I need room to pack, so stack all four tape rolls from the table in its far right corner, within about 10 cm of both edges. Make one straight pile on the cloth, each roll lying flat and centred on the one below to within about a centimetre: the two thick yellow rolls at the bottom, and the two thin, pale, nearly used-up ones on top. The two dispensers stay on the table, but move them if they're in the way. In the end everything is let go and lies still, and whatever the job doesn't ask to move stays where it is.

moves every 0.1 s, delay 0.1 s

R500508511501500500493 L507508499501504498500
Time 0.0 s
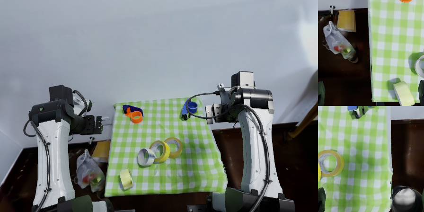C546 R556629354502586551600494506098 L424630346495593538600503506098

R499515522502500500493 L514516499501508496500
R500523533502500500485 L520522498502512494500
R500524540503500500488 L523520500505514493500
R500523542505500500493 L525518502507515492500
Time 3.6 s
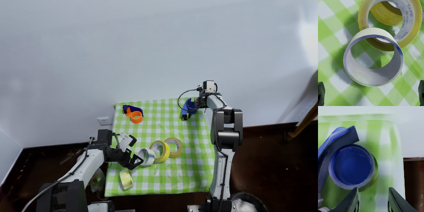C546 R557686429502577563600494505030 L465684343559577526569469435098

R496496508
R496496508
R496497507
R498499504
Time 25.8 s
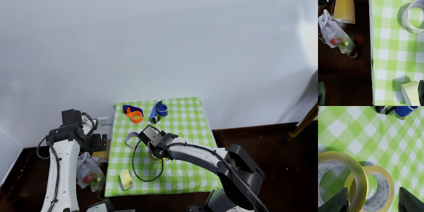C546 R497677356506570571564443551051 L424653340494594534600504506097

R499495491505502501500 L501487504505501500500
R499495495505503501500 L501489504505501500500
R498496497505503502500 L500493503504501500500
R497498497505503502500 L500497502
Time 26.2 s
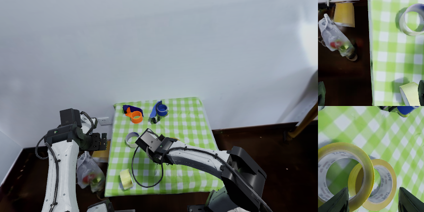C546 R497677351507570572563441551051 L424651341495593537600503506097

R497499497505502503500 L499499502
R498499497505502503500 L499499502
R497498498505502503500 L499500502
R496495501505502504500 L499500502
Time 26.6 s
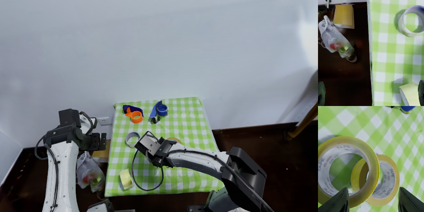C546 R497679349507570571562441551051 L424650341495592538600503505097

R496494503505502504500
R497495504505502503500
R497495504505502503500
R496495504505502503500
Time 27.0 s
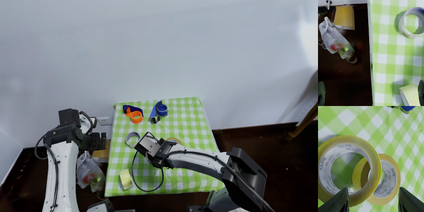C546 R497679348507569572563441551051 L424650341495592539600503505097

R496495504504502503500
R496495504504501503500
R497496503502501502500
R498498502
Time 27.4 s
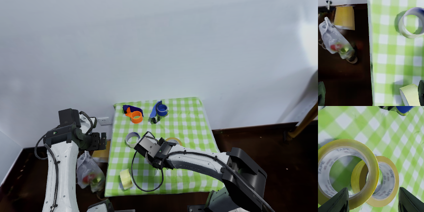C546 R497678349507567574565440548051 L424650341495592539600503505097

hold
hold
R501507507500500501500
R502515514
R504524520499500501500
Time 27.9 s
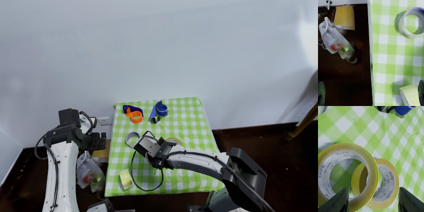C546 R496678350506566575566441546051 L424650341495592539600503505097

R504528521
R500526516498497500500
R497522513498496500500
R496519511498496500500
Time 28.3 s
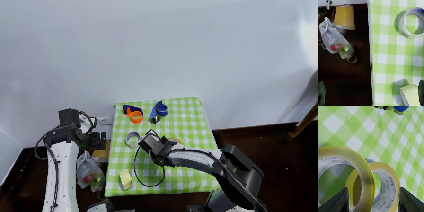C546 R499683356508565575568441544051 L424650341495592539600503505097

R497518511498497500500
R498518508497497499500
R499516505497497499500
R499515505497497499500
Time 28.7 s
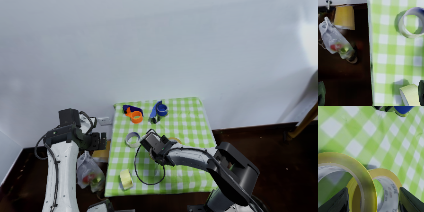C546 R498686359507565576568442544051 L424650341495592539600503505097

R500516505497497499500
R501518505497497498500
R501518504496497498500
R500515503496497498500
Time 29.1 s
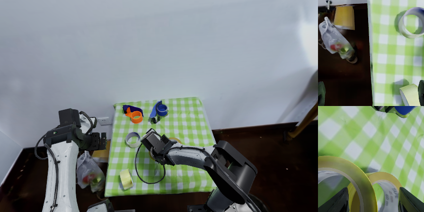C546 R498688361506565576568442544051 L424650341495592539600503505097

R499512501497498498500
R499511500497498498500
R500510500497498498500
R501510500497498498493
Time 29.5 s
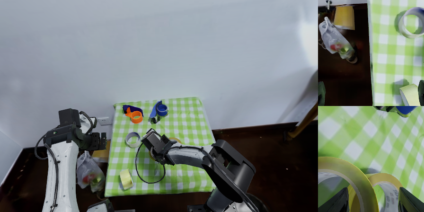C546 R498689361506565576568442544051 L424650341495592539600503505097

R500510500497498498493
R500509499497498499486
R500506499497499499486
R501503499499499500486
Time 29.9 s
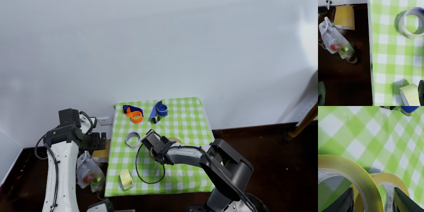C546 R498691361506566575567442546037 L424650341495592539600503505097

R500502499499499500486
R500501500499500500486
R501500500500500500486
R501500500500500500487
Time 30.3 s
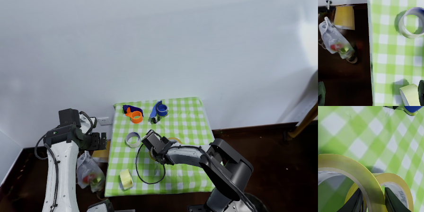C546 R498691361505567574566442548022 L424650341495592539600503505097

R501500500500500500493
R501500500500501500493
R501500500500501500493
hold
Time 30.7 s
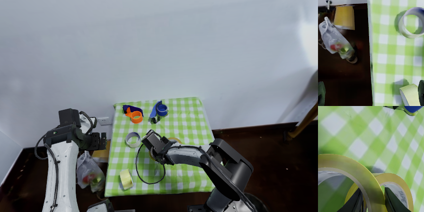C546 R498691361505567574566442548022 L424650341495592539600503505097

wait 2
R501495500
R501490500
R501482500
R501475500
R500466500
R498457502502500502490
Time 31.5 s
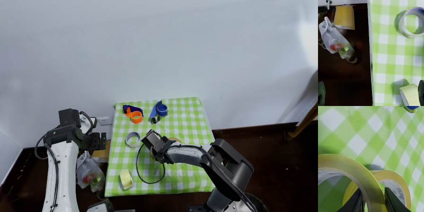C546 R499691360507569572565441549022 L424650341495592539600503505097

R502450511503504507490
R508447519504507510490
R517455527503510512490
R521464530503511512490
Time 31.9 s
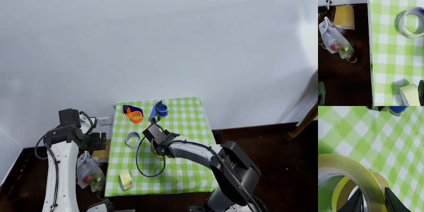C546 R502680364509569572569443545022 L424650341495592539600503505097

R520471531502510512490
R519476532503509513490
R517478535503508514490
R516482537503508513490
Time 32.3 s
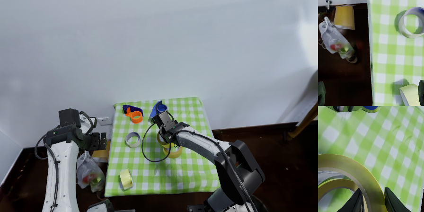C546 R513675374513571570579450535022 L424650341495592539600503505097

R514485539504508513490
R513486541505507514490
R513486541506508514490
R514486544507508514490
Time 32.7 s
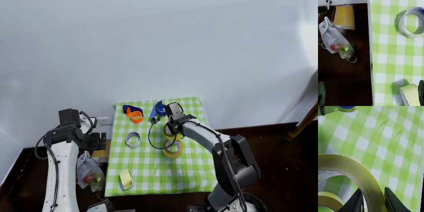C546 R522676383516574566587458527022 L424650341495592539600503505097

R513485545508508514490
R513485545508508514490
R513486546508509514490
R513487547508509514490
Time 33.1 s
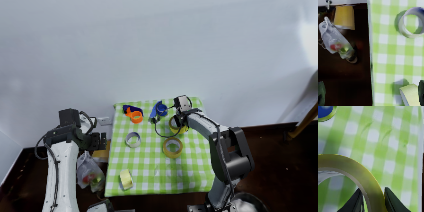C546 R531678394517576563593466516022 L424650341495592539600503505097

R514487547508509514490
R515489546508509514490
R515489546508509514490
R515490546508509513490
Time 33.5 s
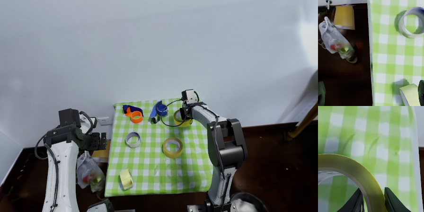C546 R539681405517577561597476504022 L424650341495592539600503505097

R515491546508509513490
R515493546508509512490
R516495544507509512490
R516497544506506509490
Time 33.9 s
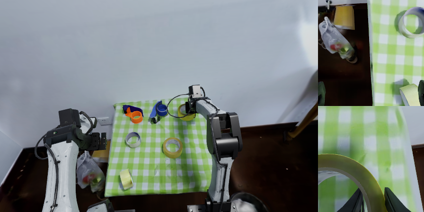C546 R547684418517578560599485492022 L424650341495592539600503505097

R516498543506504507490
R515498542505501505490
R515501541505500504490
R514502539505498503490
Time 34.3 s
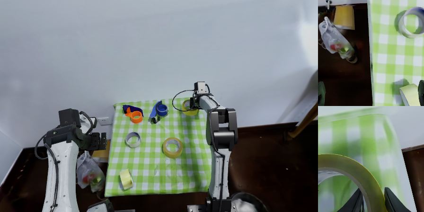C546 R555688429517578560598490485022 L424650341495592539600503505097

R512502536505498502490
R506498528504497501490
R502496525504496501490
R499494522504496501490
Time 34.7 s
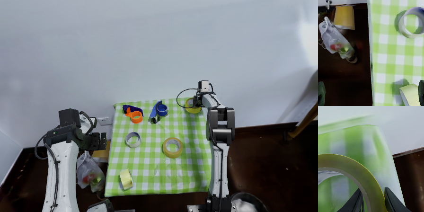C546 R561694438517578560598492483022 L424650341495592539600503505097

R498494522505496501490
R498495520505497501490
R499495517504497500490
R498491515504497500490
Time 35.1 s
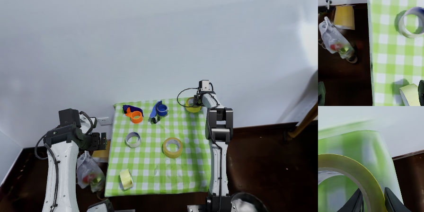C546 R562696442516578560598492484022 L424650341495592539600503505097

R497490515505497500490
R496490515505497500490
R496492516505497500490
R497494516505497501490
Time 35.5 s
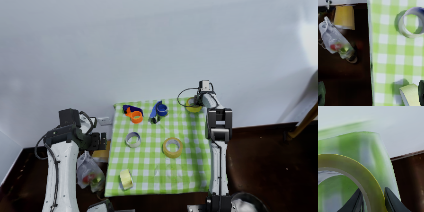C546 R563697443516579560598492484022 L424650341495592539600503505097

R497492514505497501490
R496490512505497500490
R495486511505497500490
R494485511505497500490
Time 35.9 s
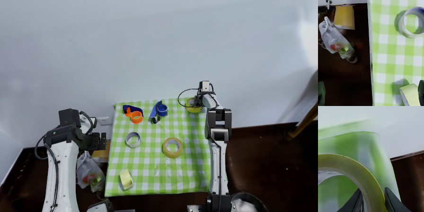C546 R564700444516579559598492484022 L424650341495592539600503505097

R494485512505497500490
R494485511505497500490
R495488509505498500490
R496493505503498500490
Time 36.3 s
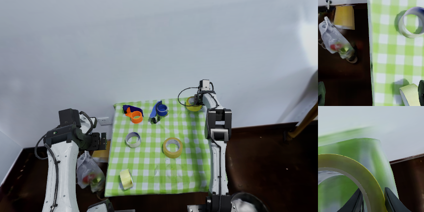C546 R564697446515578561599492485022 L424650341495592539600503505097

R498495504
R498495504
R499496503
R499496503
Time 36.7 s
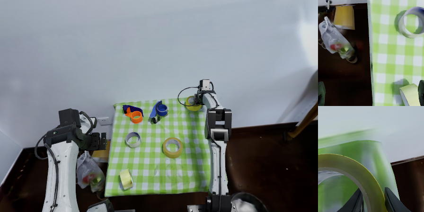C546 R563697446515577562599493486022 L424650341495592539600503505097

R499497502
R499498501
R499498501
hold
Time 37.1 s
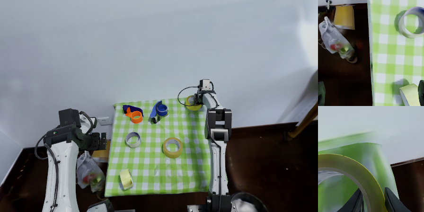C546 R563696447515576563599493486022 L424650341495592539600503505097

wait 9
R501505499
R501508499
R501509499
R501512499
R501515498
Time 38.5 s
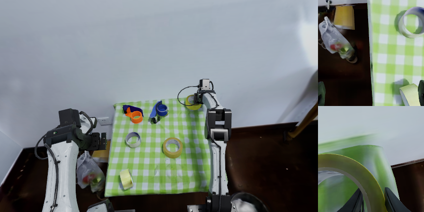C546 R563695448514576564599493486022 L424650341495592539600503505097

R501516497
R501519496
R501521496
R501520496
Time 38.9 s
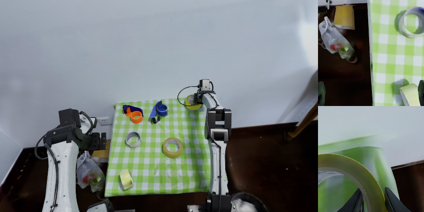C546 R563696448514575565599493486022 L424650341495592539600503505097

R501519496
R501519495
R501518495
R501517495
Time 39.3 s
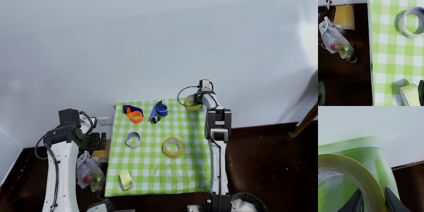C546 R563696448515574565599493486022 L424650341495592539600503505097

R501517495497501501490
R501515496
R501510497
R501504499
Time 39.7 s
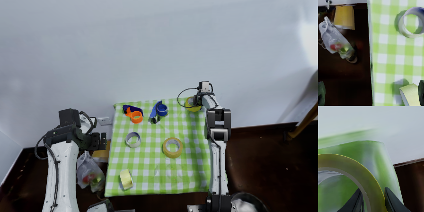C546 R563700447514576563599493486022 L424650341495592539600503505097

hold
R501498500
R501498500
R501498500
R501498500
hold
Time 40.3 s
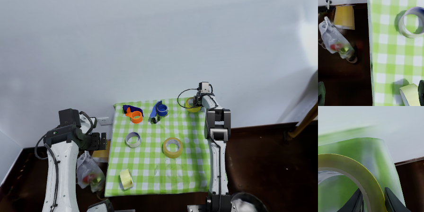C546 R563701447514576563599493486022 L424650341495592539600503505098

R501498500
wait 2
R500499500500500500531
R500499500500500500531
R500499500500500500520
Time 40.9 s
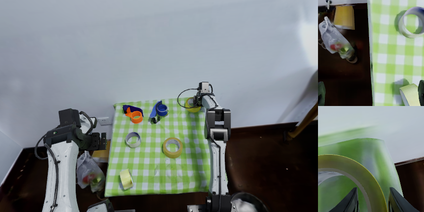C546 R563701447514576563599493485041 L424650341495592539600503505098

hold
hold
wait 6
R500496497 L505503498497503502500
R500492495 L509506496495507504500
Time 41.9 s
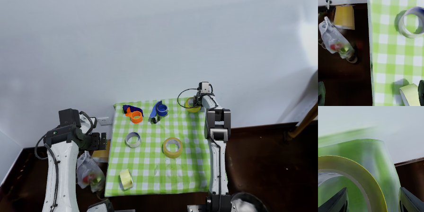C546 R563701447514576563599494485051 L424650341495592539600503505098

R499484493 L514510493492511507500
R499476490 L516514490489514510500
R496464488 L517516488487516512500
R495454487502499499500 L516517486486517513500
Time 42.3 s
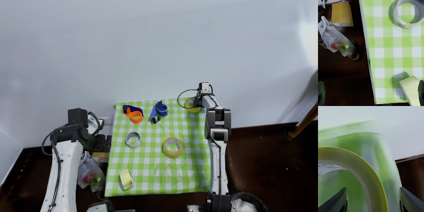C546 R563701445514578561599493486051 L429653340494594533599509493098

R495449486503499499500 L515516485486517513500
R495451483 L515516485486516513500
R489465473501497499500 L514516485486516514500
R482479464500495499500 L514516485486516514500
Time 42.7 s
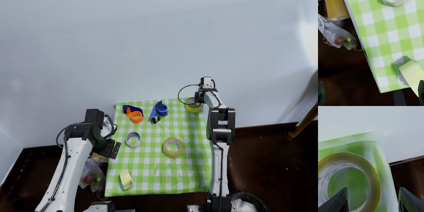C546 R563687441514576563599494485051 L437658338488597522594518472098

R477489458500494500500 L511514485487515513500
R474487463502493499500 L509512486488513512500
R477483471505492499500 L507510488490511511500
R478480472507492499500 L507510488490511510500
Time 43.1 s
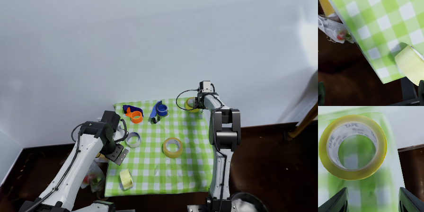C546 R557687426511580559599494490051 L443662335480597513585524454098

R479481471507492499500 L507510488490511510500
R479483471506493499500 L507509488490510510500
R478484471506492499500 L507509488490511510500
R477486469506492499500 L507510488490511511500
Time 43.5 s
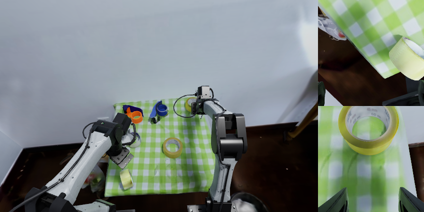C546 R551684414508579561600494495051 L448665333474596508577526441098

R479488469505493499500 L507509488490511511500
R478489468505493499500 L507509488490511511500
R478489468505493499500 L506509488490511511500
R479491468504493499500 L505508488490510510500
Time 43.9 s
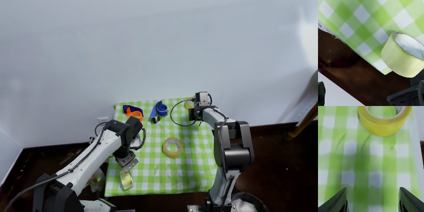C546 R545683402504578562600494501051 L453669331467594504566526430098

R480492467504493499500 L505509487490510511500
R480493466504493499500 L505509487489511511500
R480495466504493499500 L505508487490511511500
R480496466504493499500 L504509488489511511500
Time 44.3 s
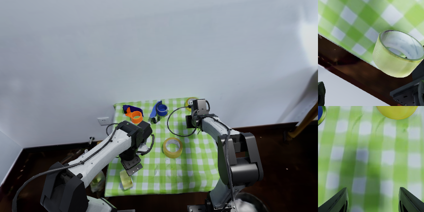C546 R539682389500578563600494507051 L458672329460592500555524420098

R480497466504493499500 L504508487489512512500
R482498467503494500500 L504508488489511512500
R481499466503494500500 L505510487491510511500
R481501465502495500500 L506511487492509509500
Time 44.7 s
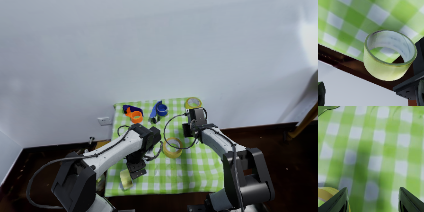C546 R533682377495577564599494515051 L462676327453588497543521412098

R482503465502496500500 L506511486493507508500
R490502477 L502508490495504507500
R494504481500500499500 L499508492497501505500
R495506483 L497508494498499503500
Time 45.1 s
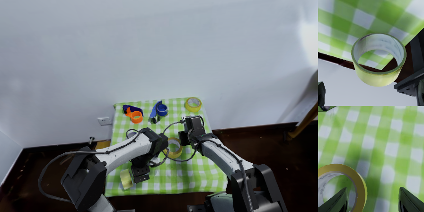C546 R527681367490576565598495521051 L465680324448585497535518408098

R493508480500500498500 L497508493499499503500
R495508481 L498507494499499503500
R497506485 L499506494499499503500
R500505490 L498504495499499503500
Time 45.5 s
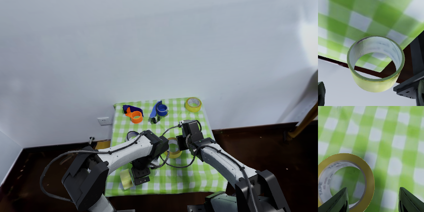C546 R524683362490576565597494523051 L466683323447585497534518408098

R500506492 L497502495498499503500
R500508493 L496501496498499503500
R498509493 L496500496498499503500
R498508494500501500500 L496500495498499503500
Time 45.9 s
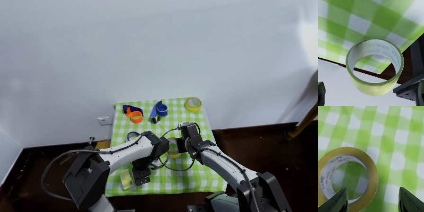C546 R523685359490576564597494522051 L466684324447585497534518408098

R498505497 L496499495498499503500
R499502499 L496499495498499503500
L496499495498499502500
L496499496
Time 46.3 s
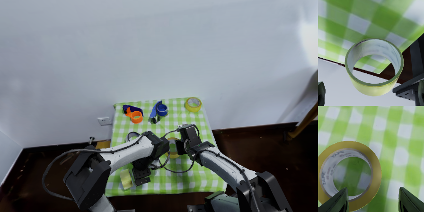C546 R522686358490577563597494522051 L466684323447584497535518408098

L497499497
L498499498
L499499499
hold
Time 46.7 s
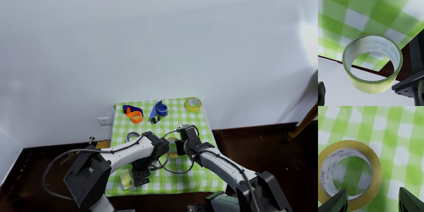C546 R522687358491577563597494522051 L465684322445584495535517408098

R501499502
R500500501
hold
hold
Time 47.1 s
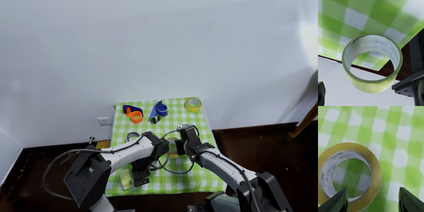C546 R522686358491576565598494521052 L465684322445583495535517408098

hold
R501509506 L495508500
R501517512 L490517499
R500526517 L487524499
R499527517 L489525504502501498500
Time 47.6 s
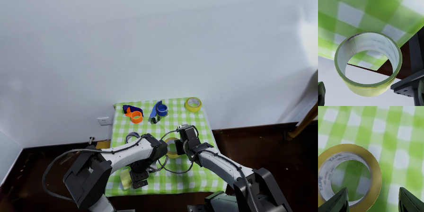C546 R522689360492576564598494520052 L462687320444582493535516408098

R497518515 L495520508504501497500
R496511515503498501500 L497517510505502497500
R496509515503498501500 L498514511505502497500
R497511512 L497513510504503498500
